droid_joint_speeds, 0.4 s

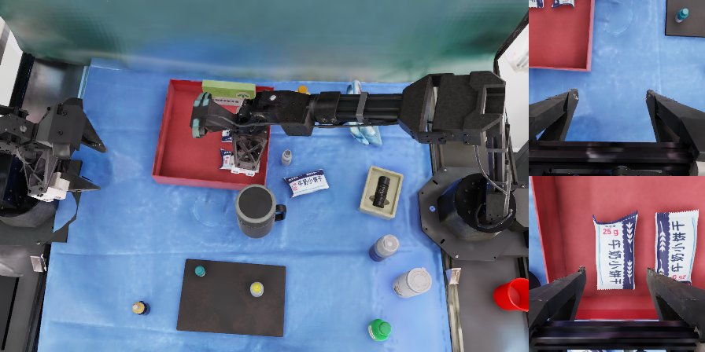R joints -15 29 -1 3 51 -12, 114 23 65, 2 22 -97, 100 -7 0, 56. L joints 1 -54 49 -1 62 2, 1 261 236, 1 -53 -85, -100 1 -2, 64. Camera -272 -29 942, 35 0 -94, 3 -100 1

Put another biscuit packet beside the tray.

[0.01, 0.05, -0.01, -0.02, -0.05, 0.03, 0.20, 0.00, 0.00, 0.00, 0.00, 0.00, 0.00, 0.06]
